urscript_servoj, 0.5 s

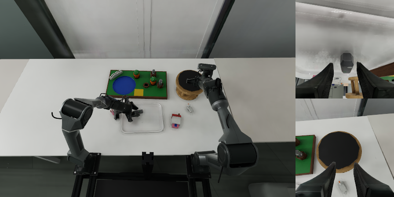R joints 5 76 -62 -16 39 22, 368 -306 254, 69 -14 -71, -17 -99 3, 32. L joints -21 109 -48 -79 36 -59, 297 48 27, 12 -64 -76, 98 21 -2, 43. Camera -137 -21 907, 52 0 -86, 0 -100 0
servoj([0.0915, 1.3177, -1.0754, -0.2710, 0.6815, 0.3816]) # right
rq_move(172) # right
servoj([-0.3723, 1.9072, -0.8426, -1.3810, 0.6283, -1.0296]) # left
rq_move(145) # left

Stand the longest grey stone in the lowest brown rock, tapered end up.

rq_move(171) # right
servoj([-0.3781, 1.9266, -0.8578, -1.3792, 0.6158, -1.0258]) # left
rq_move(143) # left
